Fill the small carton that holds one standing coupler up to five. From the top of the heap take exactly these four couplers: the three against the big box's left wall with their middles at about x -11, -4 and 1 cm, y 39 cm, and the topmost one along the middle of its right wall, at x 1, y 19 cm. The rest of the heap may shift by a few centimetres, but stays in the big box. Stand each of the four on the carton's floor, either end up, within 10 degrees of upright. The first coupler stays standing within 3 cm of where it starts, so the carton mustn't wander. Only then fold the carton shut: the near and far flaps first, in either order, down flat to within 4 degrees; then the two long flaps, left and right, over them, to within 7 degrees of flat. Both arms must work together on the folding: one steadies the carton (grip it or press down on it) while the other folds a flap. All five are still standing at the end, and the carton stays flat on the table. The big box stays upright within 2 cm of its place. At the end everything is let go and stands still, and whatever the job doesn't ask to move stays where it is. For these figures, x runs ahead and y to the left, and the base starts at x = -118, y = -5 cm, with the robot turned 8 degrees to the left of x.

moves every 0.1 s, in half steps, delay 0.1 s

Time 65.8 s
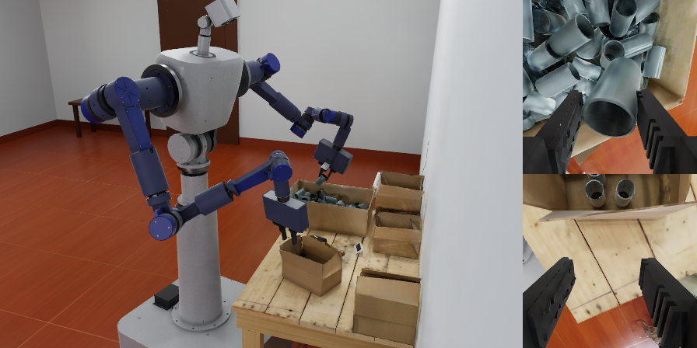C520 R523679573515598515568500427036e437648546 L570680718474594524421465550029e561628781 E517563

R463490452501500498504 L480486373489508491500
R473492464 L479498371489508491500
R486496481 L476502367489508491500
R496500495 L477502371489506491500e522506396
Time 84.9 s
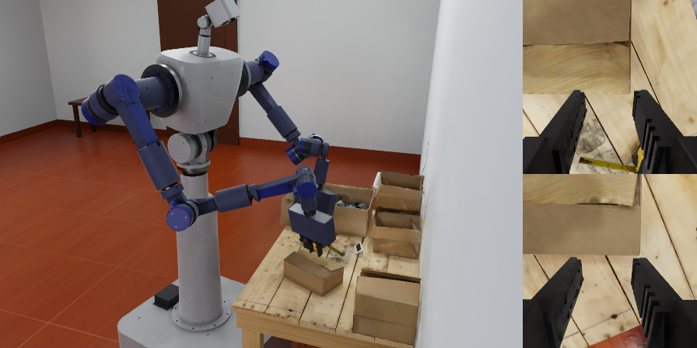C520 R544688573518597516569500427030e449642551 L543689613482597484431499573029e555639709 E517563

R476470488500500500507 L510472522500500500507
R488486493 L505486509
hold
hold
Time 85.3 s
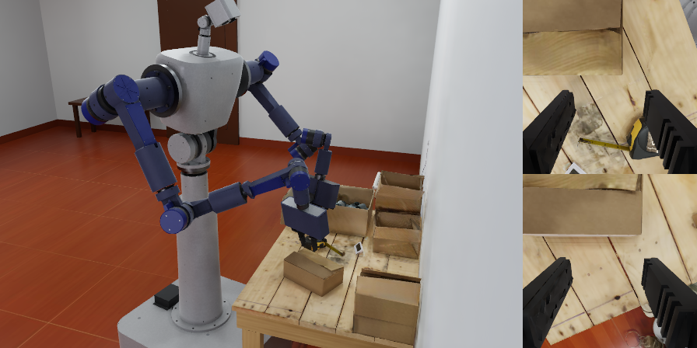C520 R540683571518597516569499427039e446643548 L546684617482597484431500573039e558638712 E517563

hold
hold
hold
hold
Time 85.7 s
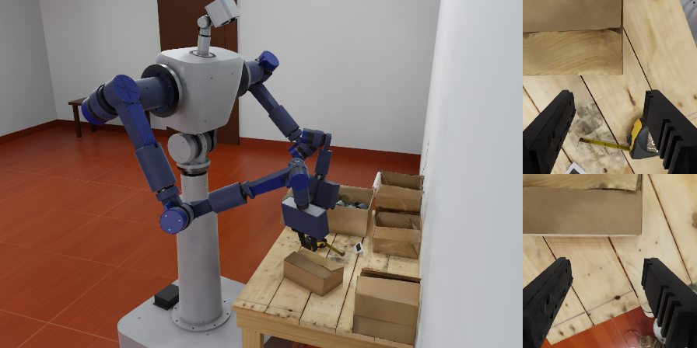C520 R540683571518597516569500427039e446643548 L546684617482597484431500573039e558638712 E517563

hold
hold
hold
hold
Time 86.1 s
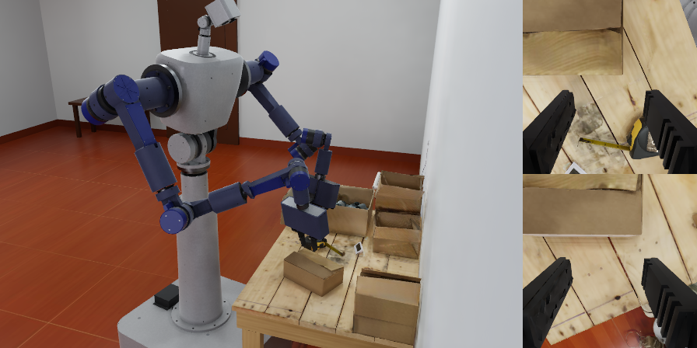C520 R540683571518597516569500427039e446643548 L546683617482597484431500573039e558638712 E517563

hold
hold
hold
hold
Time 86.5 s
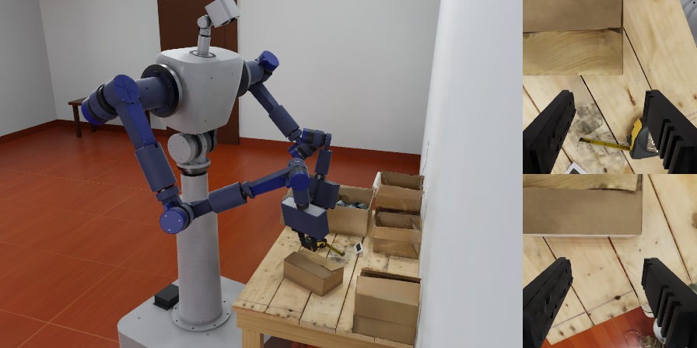C520 R540683571518597516569500427039e446643548 L546683617482597484431500573039e558638712 E517563

done
